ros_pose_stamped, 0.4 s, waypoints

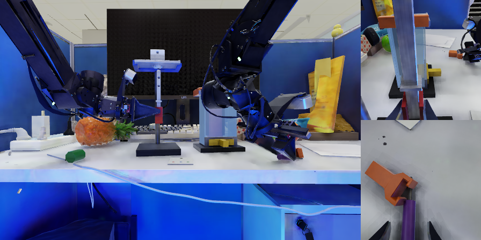R 401 -232 17, 31 -62 -72, -92 -39 -6, 33. L 528 52 113, 15 -99 -8, -99 -15 0, 17. Camera -38 -13 99, 100 0 -2, 0 -100 -1
right_pose: {position: {x: 0.4007, y: -0.2319, z: 0.0173}, orientation: {x: 0.768, y: -0.521, z: 0.323, w: 0.183}}
right_gripper: {position: 0.0328}
left_pose: {position: {x: 0.5279, y: 0.0516, z: 0.1132}, orientation: {x: 0.556, y: -0.478, z: 0.517, w: 0.442}}
left_gripper: {position: 0.0170}

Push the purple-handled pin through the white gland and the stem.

right_pose: {position: {x: 0.4036, y: -0.2357, z: 0.0121}, orientation: {x: 0.770, y: -0.518, z: 0.323, w: 0.184}}
right_gripper: {position: 0.0288}
left_pose: {position: {x: 0.5264, y: 0.0525, z: 0.1124}, orientation: {x: 0.556, y: -0.476, z: 0.515, w: 0.446}}
left_gripper: {position: 0.0018}
